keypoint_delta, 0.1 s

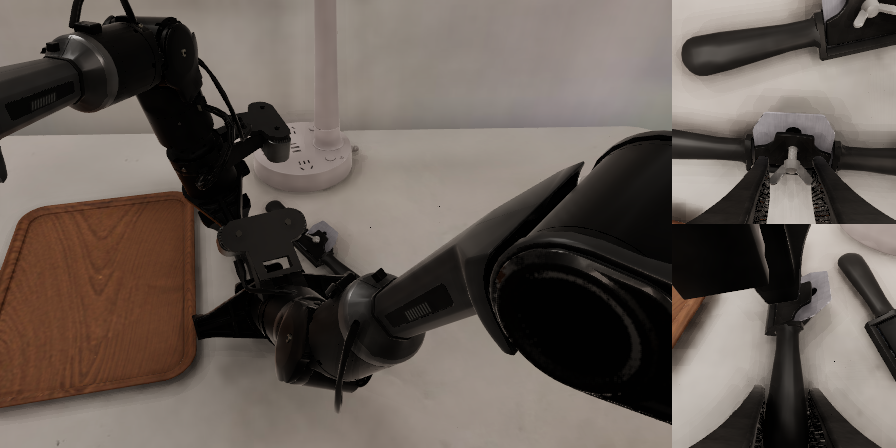R -80 456 437, -32 53 78, 93 1 37, 21. L -118 433 513, 20 97 14, 42 5 -91, 21. Camera 468, 0 64 77, 100 0 0

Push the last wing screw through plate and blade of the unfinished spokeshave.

R500500500505500501496500498 L501503500497500508503500496
